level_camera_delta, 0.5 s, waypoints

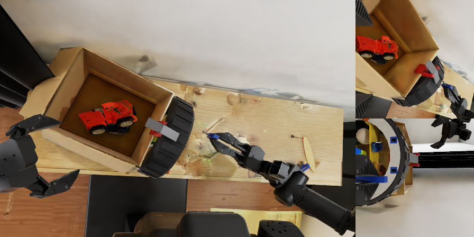R 349 761 -5, -89 2 46, 46 1 89, 12. L -73 625 -22, 60 77 23, 36 0 -93, 108. Camera 1019, 28 96 7, 96 -28 0

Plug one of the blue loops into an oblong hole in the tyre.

R475485489503498505488 L500500500500500500499
